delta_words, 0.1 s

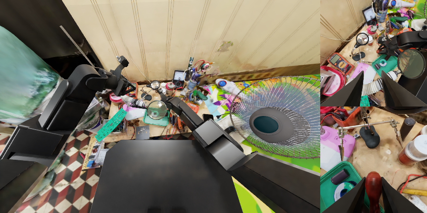R -4 574 359, -49 74 46, 74 8 67, 29. L -139 325 298, 49 74 46, 67 1 -74, 35. Base. Camera 646, 0 87 50, 100 0 0

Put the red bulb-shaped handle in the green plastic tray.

R left 5 up 3 near 26 tipnear 4 ccw 6 tipleft 2 close 10 L right 22 up 2 away 20 tipaway 0 close 9 B500500499
